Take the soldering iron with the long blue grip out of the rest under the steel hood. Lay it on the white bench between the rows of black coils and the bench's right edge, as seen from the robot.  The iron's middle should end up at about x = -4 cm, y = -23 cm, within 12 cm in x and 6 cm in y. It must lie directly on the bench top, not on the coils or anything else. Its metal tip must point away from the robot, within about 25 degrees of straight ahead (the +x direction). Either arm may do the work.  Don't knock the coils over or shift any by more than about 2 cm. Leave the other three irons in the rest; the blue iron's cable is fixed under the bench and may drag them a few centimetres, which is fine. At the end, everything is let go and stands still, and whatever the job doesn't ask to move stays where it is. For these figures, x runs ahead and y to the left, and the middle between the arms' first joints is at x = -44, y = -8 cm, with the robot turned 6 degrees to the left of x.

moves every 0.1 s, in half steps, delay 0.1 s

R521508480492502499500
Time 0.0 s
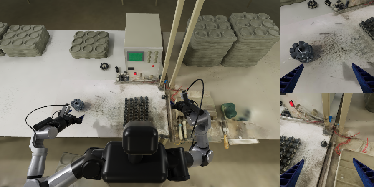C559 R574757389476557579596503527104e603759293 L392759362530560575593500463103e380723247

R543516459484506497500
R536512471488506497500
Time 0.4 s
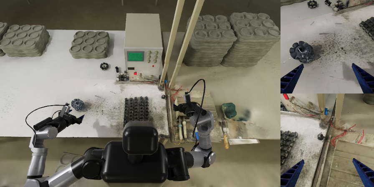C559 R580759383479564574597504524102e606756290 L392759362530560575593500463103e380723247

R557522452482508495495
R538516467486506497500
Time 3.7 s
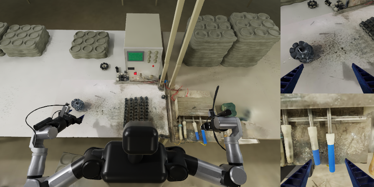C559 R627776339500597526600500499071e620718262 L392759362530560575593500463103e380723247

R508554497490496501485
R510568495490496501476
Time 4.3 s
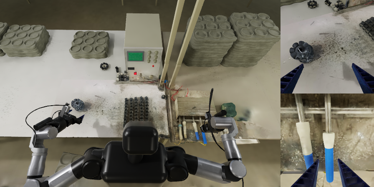C559 R629791338500598518600500502041e621716266 L392759362530560575593500463103e380723247

R502526502
R502516502498498500500
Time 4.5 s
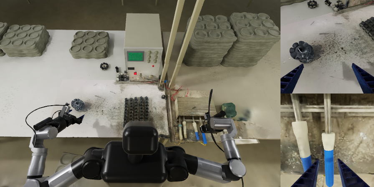C559 R630794338500598518600500502041e621717266 L392759362530560575593500463103e380723247

R500514502
R498514502
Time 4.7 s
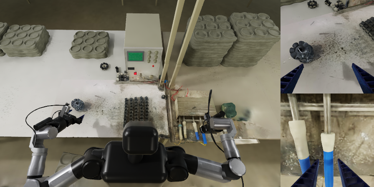C559 R630797338500599517600500503041e621717267 L392759362530560575593500463103e380723247

R500512500
R500510502
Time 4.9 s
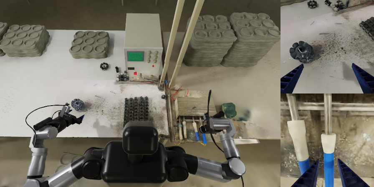C559 R630798338500599517600500503041e621717267 L392759362530560575593500463103e380723247

R500510502
R500512502
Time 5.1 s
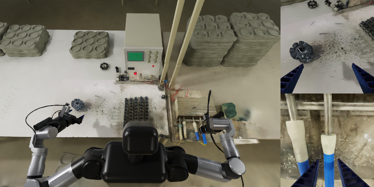C559 R630799338500599517600500503041e621717267 L392759362530560575593500463103e380723247

R500512502
R500506502
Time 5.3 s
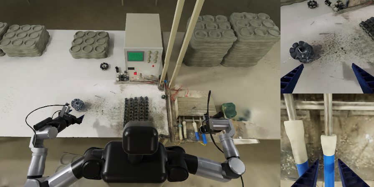C559 R630800338500599517600500503041e621718267 L392759362530560575593500463103e380723247

R500502502502500500460
R502500502502500500460
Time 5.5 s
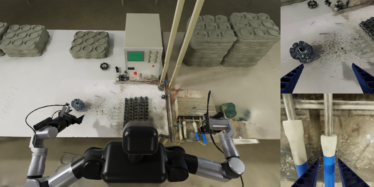C559 R630801338500599517600500503034e621718267 L392759362530560575593500463103e380723247

R500500500500500502474
R498500500500500502478
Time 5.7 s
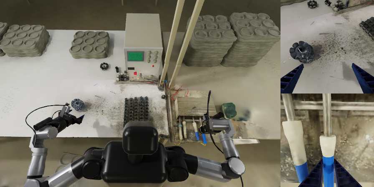C559 R630801338500598517600500503023e621718267 L392759362530560575593500463103e380723247

R500500500500500500478
R500500500500500500478
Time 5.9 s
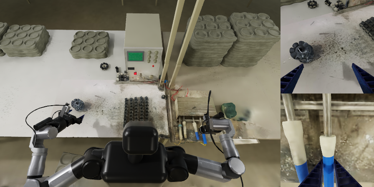C559 R630801338500598517600500503023e621718267 L392759362530560575593500463103e380723247

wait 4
R499484486
R498470470
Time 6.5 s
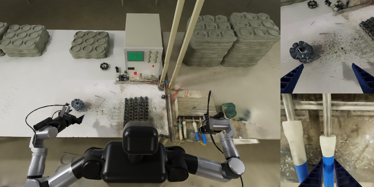C559 R630800338500598517600500503023e621718266 L392759362530560575593500463103e380723247

R495468452
R492470440
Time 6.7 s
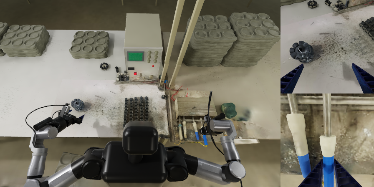C559 R629797334499598517600500503023e620719262 L392759362530560575593500463103e380723247

R495480458
R489474461
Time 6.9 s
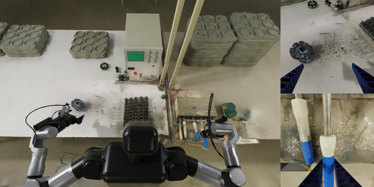C559 R629795328499598517600501503023e618720257 L392759362530560575593500463103e380723247

R480464447
R461448465
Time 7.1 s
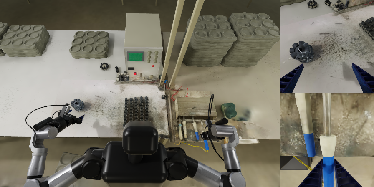C559 R627792324499598517600500503023e617721253 L392759362530560575593500463103e380723247

R449438492
R454444505
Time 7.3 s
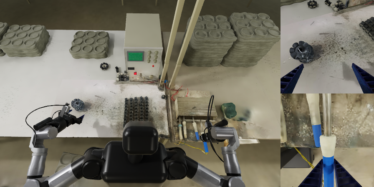C559 R622786321499599517600501502023e616720249 L392759362530560575593500463103e380723247

R464454505
R482476503e502476504
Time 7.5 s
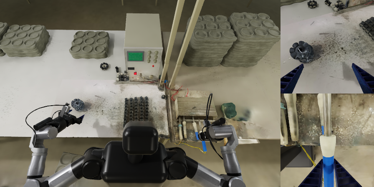C559 R618781321499598517600501502023e616719250 L392759362530560575593500463103e380723247

R496492502e500480500
hold
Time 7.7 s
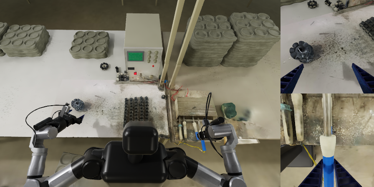C559 R616779322499598518600500503023e616717250 L392759362530560575593500463103e380723247

hold
R473498514
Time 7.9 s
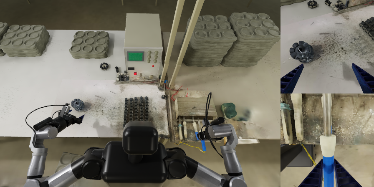C559 R616779321499598517600500503023e616716250 L392759362530560575593500463103e380723247

R446496526
R434496529
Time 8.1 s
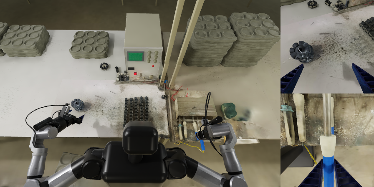C559 R615779322500598517600500502023e617716251 L392759362530560575593500463103e380723247

R434496529
R434496529
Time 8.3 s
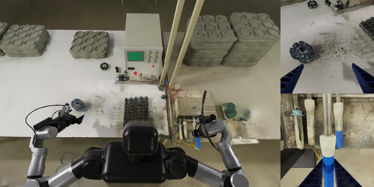C559 R606778326500598517600500502023e618713256 L392759362530560575593500463103e380723247

R434496529
R434496529
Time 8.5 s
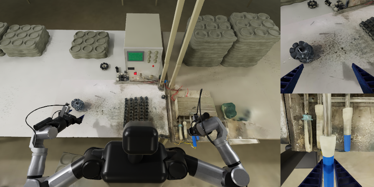C559 R599778329500598517600500502023e619711261 L392759362530560575593500463103e380723247

R434496529
R434498529
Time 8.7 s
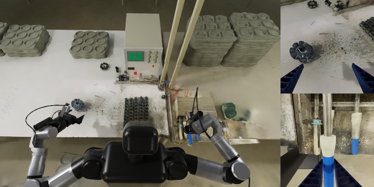C559 R592777332500598517600500502023e620707267 L392759362530560575593500463103e380723247

R436502531
R438502531
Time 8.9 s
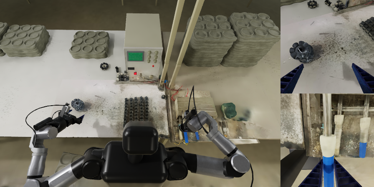C559 R585777335500598518600500502023e620702273 L392759362530560575593500463103e380723247

R440510530496498500490
R442520534492498499490
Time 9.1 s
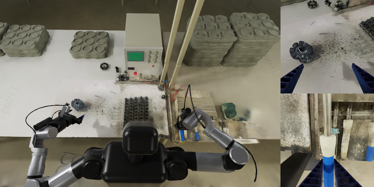C559 R579778339499599517600500503023e618696282 L392759362530560575593500463103e380723247

R446524536492500499490
R452532536490500499490
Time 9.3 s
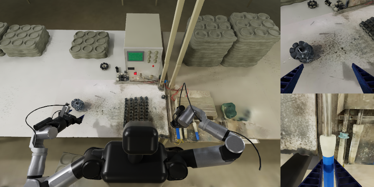C559 R572780342499599514600500503023e614689292 L392759362530560575593500463103e380723247

R459538537488500499490
R461542539488500499490
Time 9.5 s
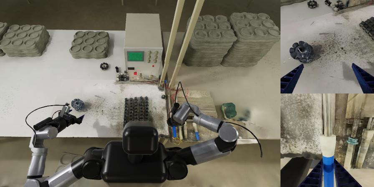C559 R567783346499599510600500504023e609684302 L392759362530560575593500463103e380723247

R461542539490500499490
R461542539490500499490
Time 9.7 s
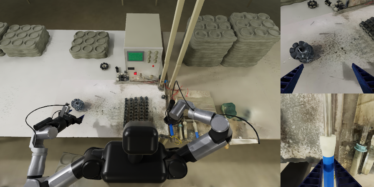C559 R563787350500600506600500504023e602683311 L392759362530560575593500463103e380723247

R463538537490502499490
R472544530
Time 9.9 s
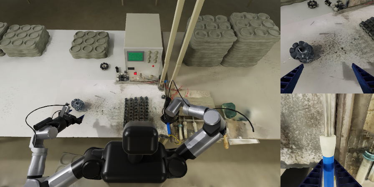C559 R558792353500600502600500504023e596683319 L392759362530560575593500463103e380723247

R478552526498500500490
R473542520
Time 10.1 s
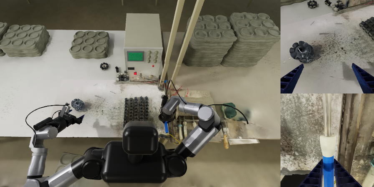C559 R556796356500600500600500503023e592685325 L392759362530560575593500463103e380723247

R463526521
R473512514
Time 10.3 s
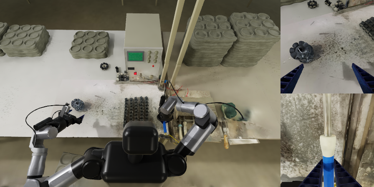C559 R553800358501600500600499504023e589687328 L392759362530560575593500463103e380723247

R479506512
R475506512
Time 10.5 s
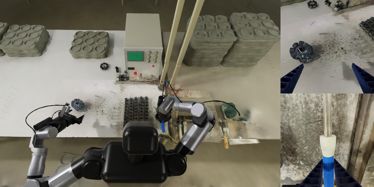C559 R550801359501600500600499504023e586688330 L392759362530560575593500463103e380723247

R473508512
R483506509
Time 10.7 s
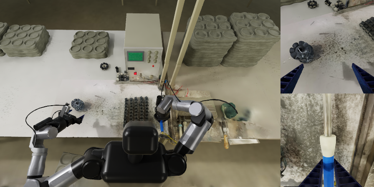C559 R548802361501600500600499504023e584689332 L392759362530560575593500463103e380723247

R486506507
R486506505
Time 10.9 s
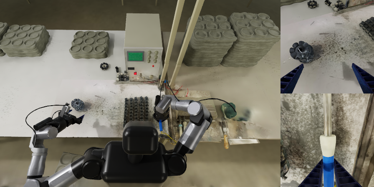C559 R546802361501600500600499504023e583689333 L392759362530560575593500463103e380723247

R488504505
R490504505
